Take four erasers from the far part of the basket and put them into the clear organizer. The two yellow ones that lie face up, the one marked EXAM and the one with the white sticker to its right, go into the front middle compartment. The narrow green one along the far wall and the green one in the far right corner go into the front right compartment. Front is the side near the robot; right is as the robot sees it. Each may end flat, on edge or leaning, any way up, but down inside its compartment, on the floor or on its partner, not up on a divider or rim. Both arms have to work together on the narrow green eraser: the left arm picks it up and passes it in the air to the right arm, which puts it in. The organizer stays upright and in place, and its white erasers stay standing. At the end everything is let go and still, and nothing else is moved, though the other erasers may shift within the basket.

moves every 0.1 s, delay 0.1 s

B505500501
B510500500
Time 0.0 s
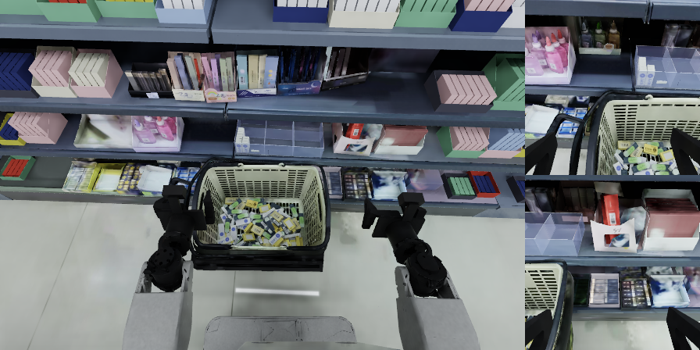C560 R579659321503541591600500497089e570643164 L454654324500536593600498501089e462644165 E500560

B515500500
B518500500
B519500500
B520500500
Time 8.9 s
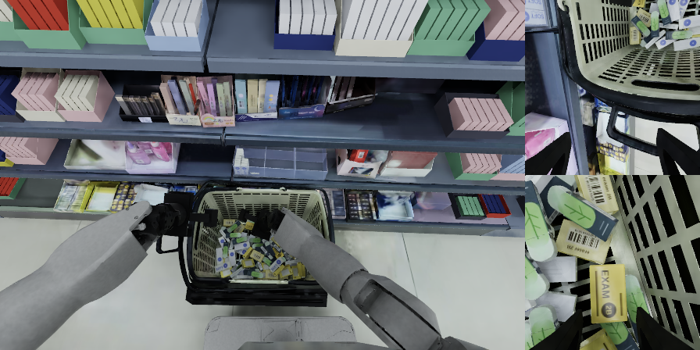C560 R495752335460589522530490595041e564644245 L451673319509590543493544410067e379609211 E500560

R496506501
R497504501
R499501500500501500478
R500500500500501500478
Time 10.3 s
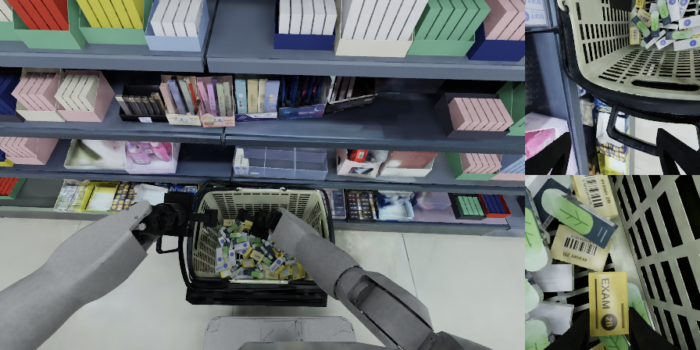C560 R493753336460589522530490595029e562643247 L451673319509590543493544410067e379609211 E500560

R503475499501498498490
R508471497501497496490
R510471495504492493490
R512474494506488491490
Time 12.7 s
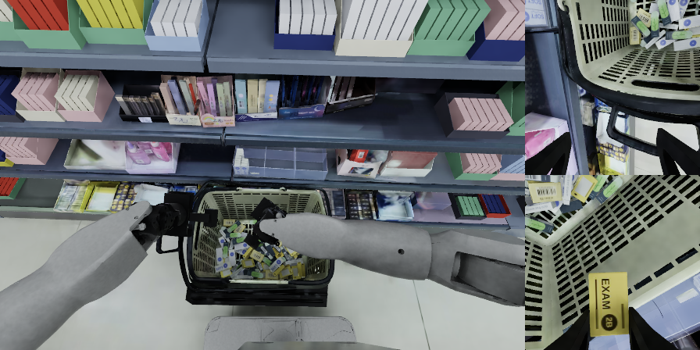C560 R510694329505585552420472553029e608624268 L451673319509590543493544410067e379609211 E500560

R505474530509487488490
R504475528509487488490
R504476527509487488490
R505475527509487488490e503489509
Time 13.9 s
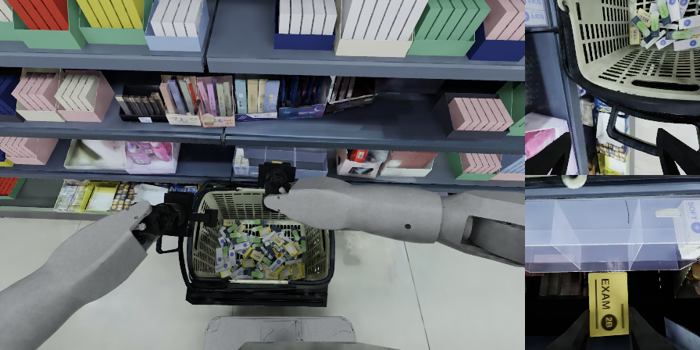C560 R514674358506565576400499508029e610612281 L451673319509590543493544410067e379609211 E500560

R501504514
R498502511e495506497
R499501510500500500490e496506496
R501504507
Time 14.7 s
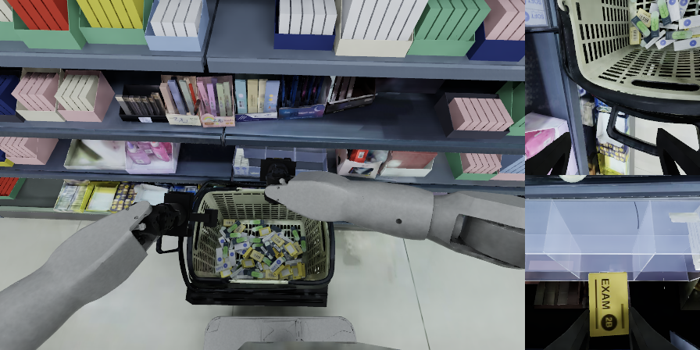C560 R515678364506567574400500508029e607613281 L451673319509590543493544410067e379609211 E500560

R500500502
hold
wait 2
R500502508
R501504515
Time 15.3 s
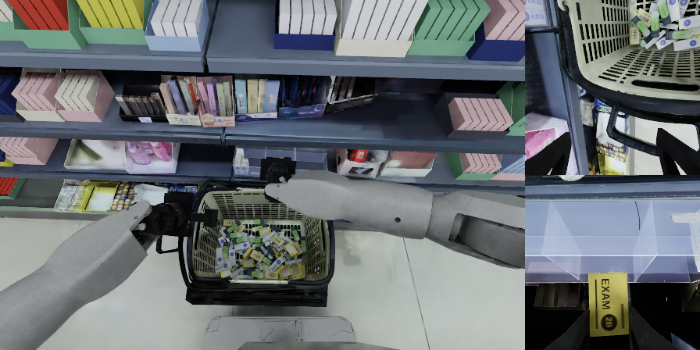C560 R515679365506568574400500508029e607613281 L451673319509590543493544410067e379609211 E500560

R502506523
R503506527
R502509527
R502511525499500500490
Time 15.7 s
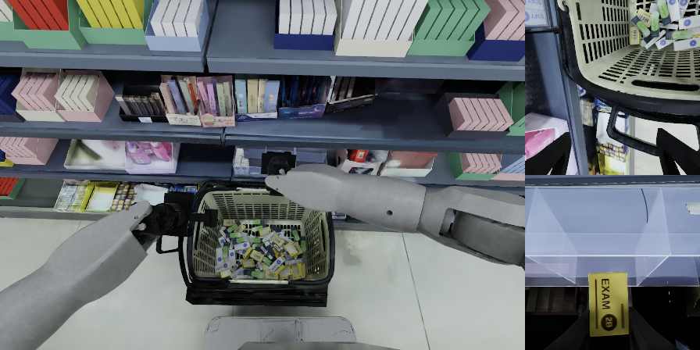C560 R516682373506567574400500508029e604613283 L451673319509590543493544410067e379609211 E500560

R501516517497500500490
R501517512496500500490
R501511506
R500511502497500500490
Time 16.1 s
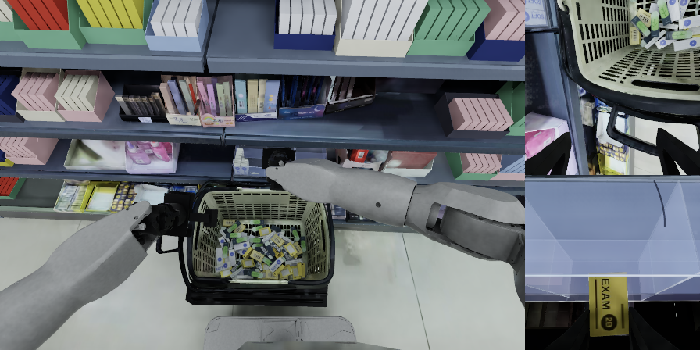C560 R516688380506570571400500507029e599614284 L451673319509590543493544410067e379609211 E500560

R500512501
R500513502497501500490
R500511501
R499506500
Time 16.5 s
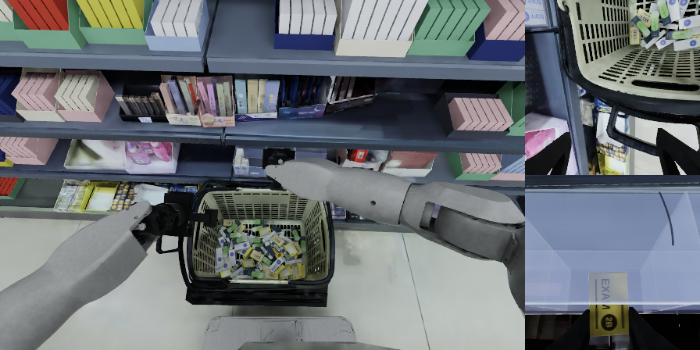C560 R517691381506572569400501508029e597614285 L451673319509590543493544410067e379609211 E500560

R499505500498500500490
R500507501
R501508502498500500490
R501508502498500501490
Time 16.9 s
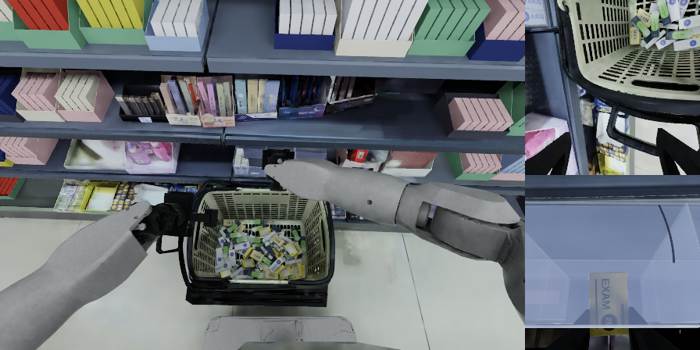C560 R516694381506574567400501508029e595615285 L451673319509590543493544410067e379609211 E500560

R500506501
R501503501499500500514
R500501500499500500511
R500501500499500500509
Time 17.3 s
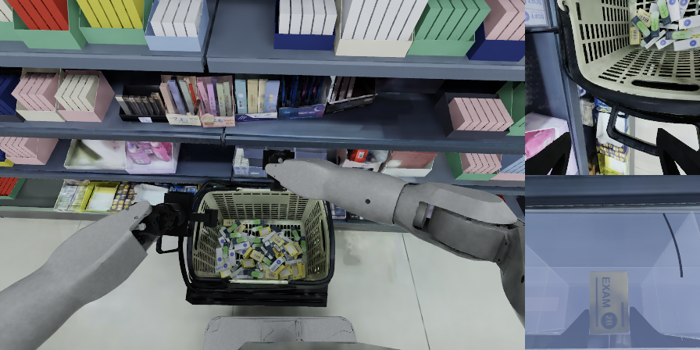C560 R517696381505575566400500507035e595615285 L451673319509590543493544410067e379609211 E500560

hold
hold
hold
hold
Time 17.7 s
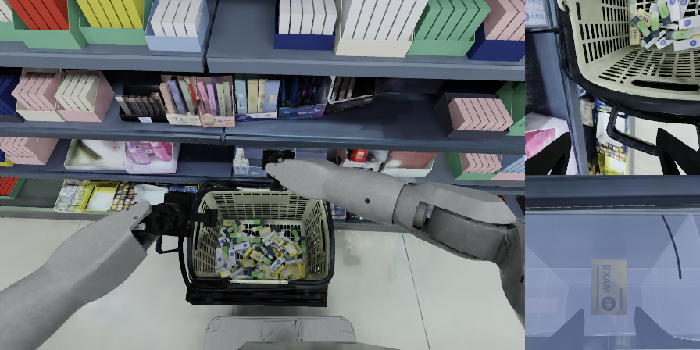C560 R516696381505576565400500507039e595615285 L451673319509590543493544410067e379610211 E500560

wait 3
R500492497502500500500 L505503499499503501500
R500485495504500500500 L510505499498507502500
R498474489506500500500 L518509500497511503500
R502469485506501499500 L523509503497514504500
R502472477504500499500 L524509504497514504500
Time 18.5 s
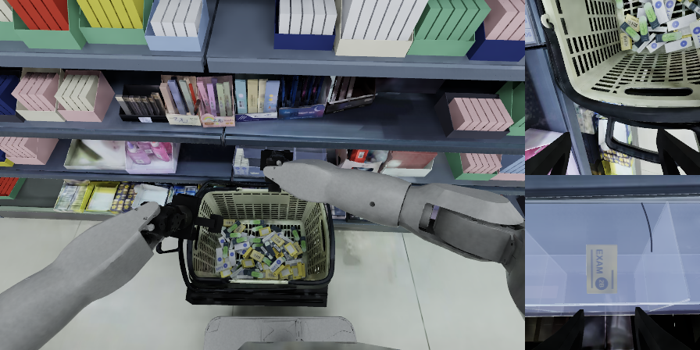C560 R515690378505572569400500508039e598615284 L456676317510592538480540410067e380611214 E500560

R501476472 L522507506498513503500
R501482472 L518506505498511503500
R506484471500500501500 L517507504498511503500
R511486468 L519508502497511503500
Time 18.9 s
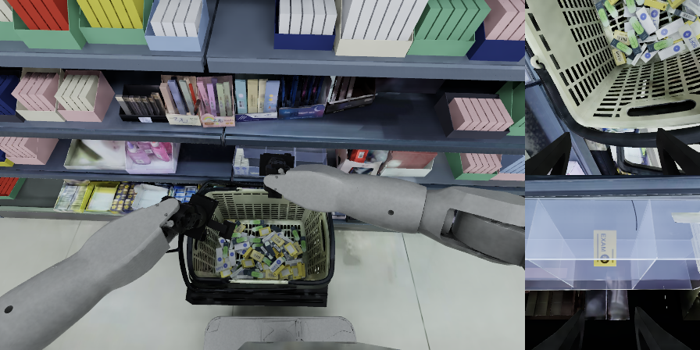C560 R514680368505570571400500507039e606613282 L464680317512594532462534414067e384615221 E500560

R516487466500501502500 L519508503497511503500
R524492470500501503500 L519507504497511503500
R530495474499500504500 L519507504498512503500
R536496476499500504500 L519508503498512503500
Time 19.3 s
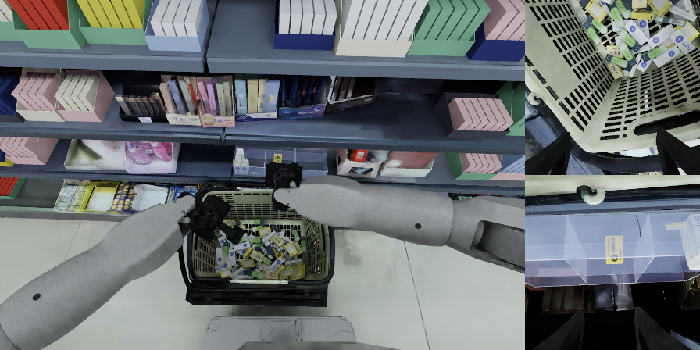C560 R519675356502571571400496507039e615612277 L470685317512596525447528420067e388618227 E500560

R527498486e527498481 L513504502498507501500
R525497486500501503500e525498480 L513504502498506501500
R526497482500500504500 L514507501498509503500
R531496475499500505500 L518509501497512504500
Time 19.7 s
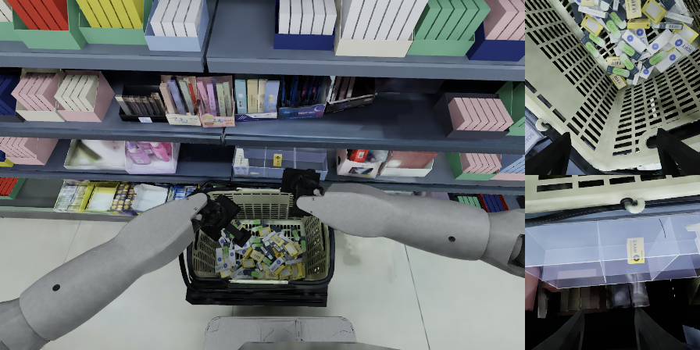C560 R528673350498571570401490507039e627611270 L475687317511597521437523426067e392620231 E500560

R529500485 L515504502498507501500
R528499486500501502500 L514503504498507501500
R525495482500500505500 L514506502498509503500
R532494477500500505500 L517510501497512504500
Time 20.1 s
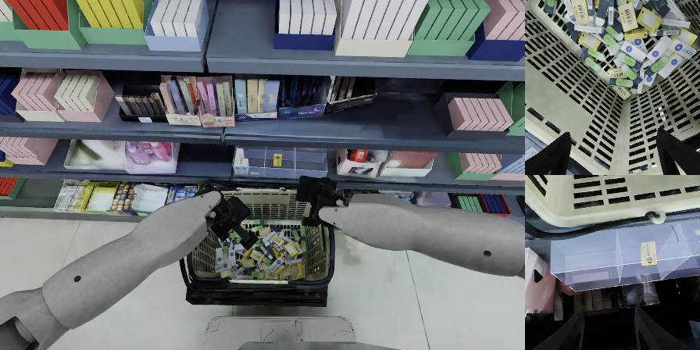C560 R537673343494571570401485506039e637607263 L481691317510598516427518434067e396623236 E500560

R530500485 L516504502498507501500
R528499486500501502500 L517505503498508501500
R525495482500500505500 L518510502497511503500
R526495480499500504500 L517512502497511504500
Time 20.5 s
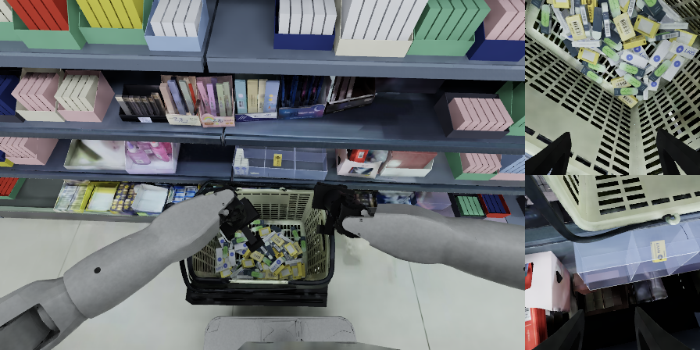C560 R547671337490571570402480506039e647603255 L487694317508599511418513444067e401625240 E500560

R529500485499502501500 L523517504497511502500
R520498490e514492481 L523523506497512502500
R512497490500500502500 L521527507497510503500
R507500492 L520528507498508502500
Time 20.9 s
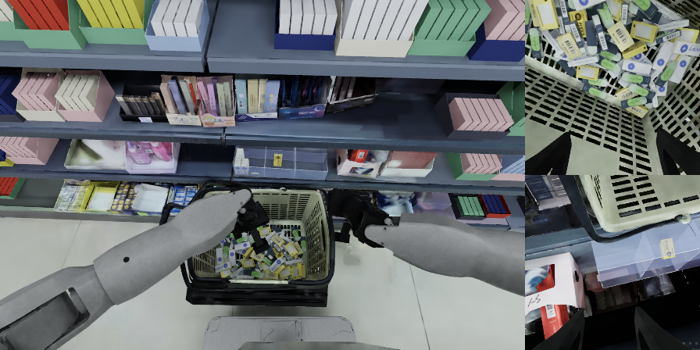C560 R555670332489571570403477508039e654598248 L493703317504600504410506458067e409628246 E500560

R506502495 L519530508499507501500
R503500498 L516532508498507502500
R502499499 L510520505499504501500
L511520506499504500500
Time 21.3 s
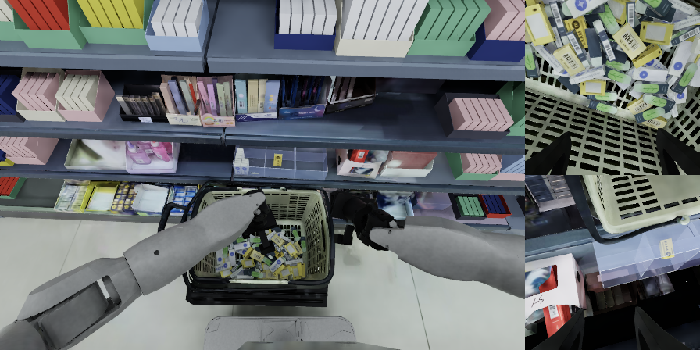C560 R557670331488571569403476507039e655598246 L499715319501600501406502467067e419631251 E500560

L512526508499505501500
L508534509498505503500
L512533508499503500500
L512530509500502499500
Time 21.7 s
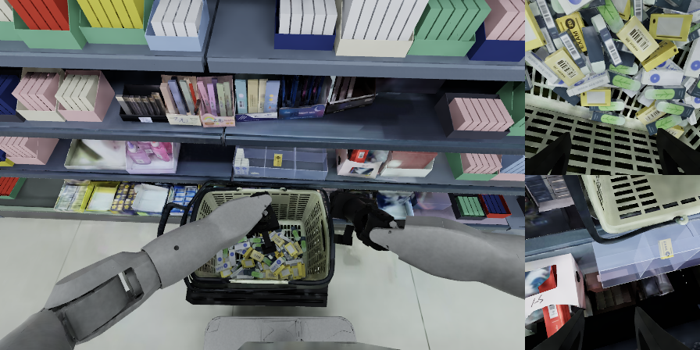C560 R557670331488571569403476507039e655598246 L502726322500600500404500473067e426633254 E500560

L505523507
L502520506
L502518506
L502517506
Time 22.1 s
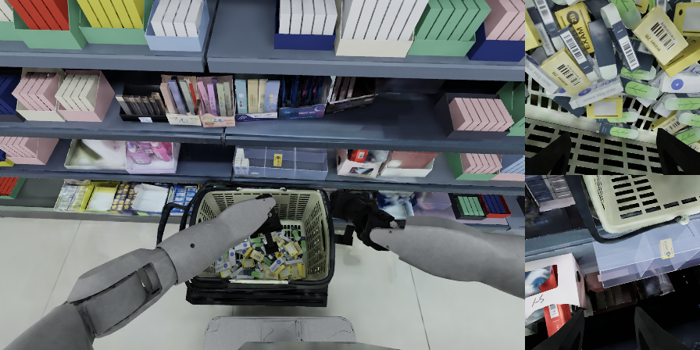C560 R557670331488571569403476507039e655598246 L504736325500600500404500474067e433635256 E500560

L502513505
L502511504
L502505503
L502504502
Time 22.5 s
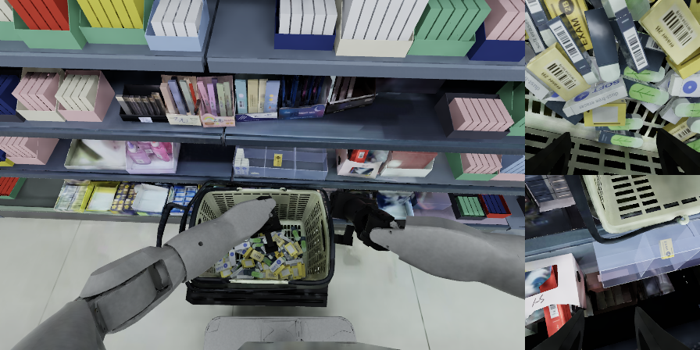C560 R557670330488571569403476507039e655598246 L504741326500600500404500474067e437636257 E500560

L501505502
L501507502
L502507502
L502507502
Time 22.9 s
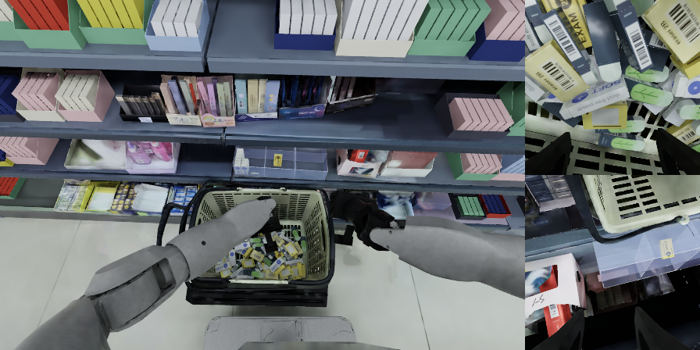C560 R557670330488571569403476507039e655598246 L504743327500600500404500474067e439636258 E500560

L502504502
L502501501
hold
hold
